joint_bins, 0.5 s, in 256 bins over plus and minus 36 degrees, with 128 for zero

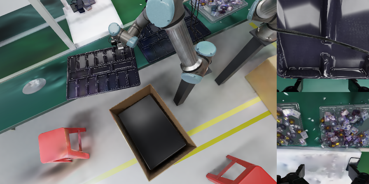R joints 44 -127 110 -96 -71 -42, 372 -373 425, 48 -3 -88, 0 100 -3, 87. L joints 125 -59 112 -159 -109 47, 484 699 7, 41 -11 -91, 26 97 0, 88. Camera -348 822 918, 38 -6 -92, -42 -90 -11

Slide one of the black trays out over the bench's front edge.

128 128 128 128 128 128 253 131 125 131 129 126 135 255
